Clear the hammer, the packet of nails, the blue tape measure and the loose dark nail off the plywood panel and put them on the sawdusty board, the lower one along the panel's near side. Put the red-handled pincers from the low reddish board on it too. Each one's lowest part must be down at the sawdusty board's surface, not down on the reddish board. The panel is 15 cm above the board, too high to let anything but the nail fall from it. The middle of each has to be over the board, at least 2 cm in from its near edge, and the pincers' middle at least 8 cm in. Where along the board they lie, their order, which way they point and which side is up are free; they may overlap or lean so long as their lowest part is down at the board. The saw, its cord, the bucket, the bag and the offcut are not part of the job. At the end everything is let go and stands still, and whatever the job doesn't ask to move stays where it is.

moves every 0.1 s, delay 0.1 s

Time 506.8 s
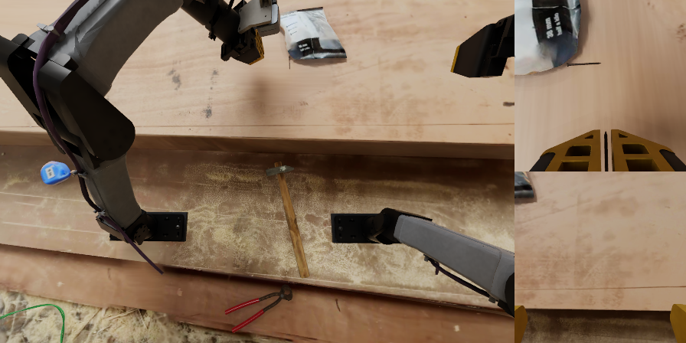C580 R586569307500588548600500501093 L502602340566575500496504400002

L494492489496499503499
L495492490497499503499
L495492490497499503499
L495492491497499503499
L495492491497499503499
L495492491497499503499
L495491491497499502499
L495491491497499502499
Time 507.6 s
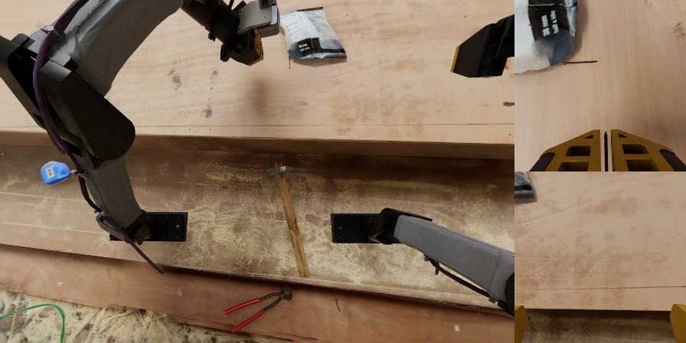C580 R586569307500588548600500501093 L502602339565576499496503400002

L496491492498499502499
L496491493
L496491493
L496491493
L496491493
L496491493
L496491493
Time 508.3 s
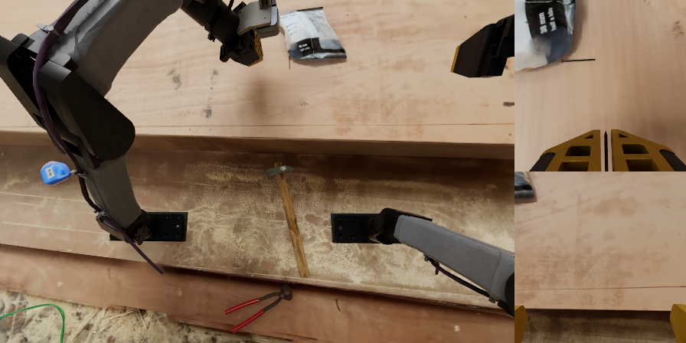C580 R586569307500588548600500501093 L501602339565576499496502400002

L497491494
L498490495
L499489497
L500490499
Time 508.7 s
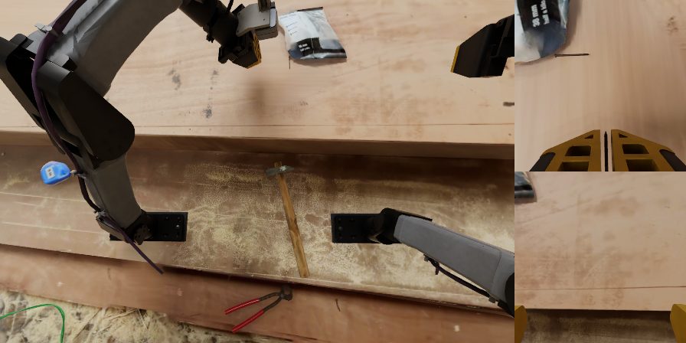C580 R586569307500588548600500501093 L500602337563578497496500400002

L500493500
L500495500
L500496500
L500496500
